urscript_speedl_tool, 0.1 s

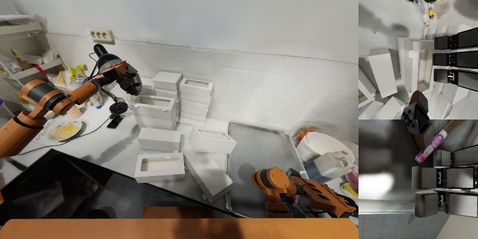R 567 695 140, -28 94 -17, -50 1 87, 0, tips -136 -62 121, -128 -85 104, -69 -78 89, -50 -105 80. L -225 347 562, 43 88 -19, -36 36 86, 46, tips -133 60 128, -140 113 128, -116 139 128, -90 162 115. Base. Head 0 45. Camera 708, 0 70 72, 100 0 0

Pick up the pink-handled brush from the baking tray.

speedl(in_tool([0.011, -0.003, -0.012, 0.01, 0.03, 0.00]), a=5) # right
rq_move(255) # right
set_thumb([0.000, 0.000, 0.000]) # right
set_index([0.000, 0.000, 0.000]) # right
set_middle([0.000, 0.000, 0.000]) # right
set_ring([0.000, 0.000, 0.000]) # right
speedl(in_tool([0.000, 0.000, 0.000, 0.00, 0.00, 0.00]), a=5) # left
rq_move(159) # left
set_thumb([0.000, 0.000, 0.000]) # left
set_index([0.000, 0.000, 0.000]) # left
set_middle([0.000, 0.000, 0.000]) # left
set_ring([0.000, 0.000, 0.000]) # left
set_base([0.000, 0.000, 0.00])
set_head([0.00, 0.00])
